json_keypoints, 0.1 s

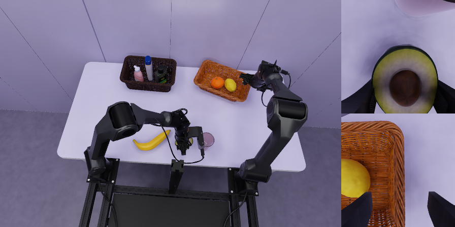R 449 -371 131, 39 -10 -92, -37 -93 -6, 62. L 155 -39 34, 2 -10 -99, -99 -13 -1, 59. Camera -185 19 953, 47 1 -88, 7 -100 2
{"right": {"points": [402.8, -359.8, 240.8, 464.4, -333.3, 133.3, 434.2, -409.3, 128.4]}, "left": {"points": [152.2, -26.5, 153.2, 115.4, -43.6, 33.5, 193.8, -33.5, 34.1]}}

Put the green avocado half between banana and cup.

{"right": {"points": [402.5, -359.7, 241.1, 464.2, -333.3, 133.5, 434.1, -409.1, 128.6]}, "left": {"points": [151.4, -25.8, 150.0, 134.4, -40.1, 30.5, 172.5, -35.2, 30.7]}}
